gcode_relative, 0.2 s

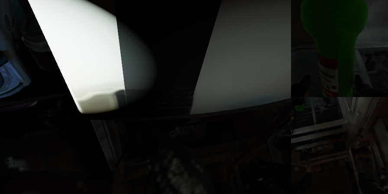R 243 -309 256, 48 0 -88, 0 -100 0, 89. L 662 -30 68, 87 16 -48, 18 -98 0, 86. Camera 35 -14 1091, 39 2 -92, 6 -100 0

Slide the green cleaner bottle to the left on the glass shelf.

T2 G91 G1 X-0.1 Y-0.4 Z0.5 A0.0 B-0.1 C0.2 S45.1
